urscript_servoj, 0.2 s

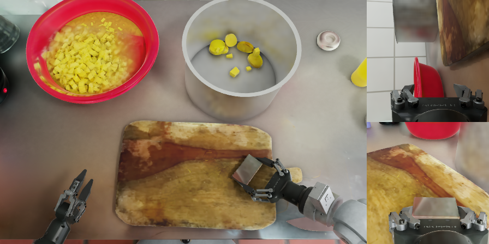R joints -147 11 67 132 48 -5 -11, 311 -170 46, 51 65 -57, 78 -62 0, 83. L joints 150 -56 -51 -132 63 -4 -25, 282 255 99, 92 -35 -17, -16 6 -99, 75. Camera 152 1 873, 34 1 -94, 0 -100 -1
servoj([-2.5700, 0.1852, 1.1647, 2.2963, 0.8418, -0.0834, -0.1836]) # right
rq_move(48) # right
servoj([2.6142, -0.9790, -0.8825, -2.3123, 1.0956, -0.0755, -0.4436]) # left
rq_move(67) # left

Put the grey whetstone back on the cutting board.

servoj([-2.5738, 0.1684, 1.1472, 2.2854, 0.8400, -0.0676, -0.1702]) # right
rq_move(87) # right
rq_move(64) # left
